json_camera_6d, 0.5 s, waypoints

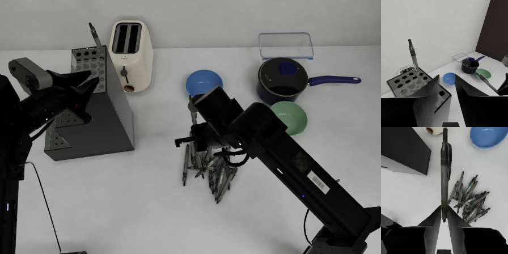R 21 30 726, -37 12 92, 91 -14 38, 10. L -206 -100 615, 62 -58 53, 78 53 -33, 25. Camera 902, -1 -44 -90
{"right": {"position": [0.021, 0.030, 0.726], "rotation": [-0.177, -0.982, 0.062, 0.914, -0.141, 0.382], "gripper": 0.010}, "left": {"position": [-0.206, -0.100, 0.615], "rotation": [0.090, -0.618, -0.781, 0.776, 0.535, -0.334], "gripper": 0.025}}

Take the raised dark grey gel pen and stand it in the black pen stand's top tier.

{"right": {"position": [0.030, 0.025, 0.693], "rotation": [-0.392, -0.903, -0.177, 0.776, -0.428, 0.462], "gripper": 0.000}, "left": {"position": [-0.159, -0.046, 0.597], "rotation": [-0.106, -0.748, -0.655, 0.755, 0.368, -0.542], "gripper": 0.026}}
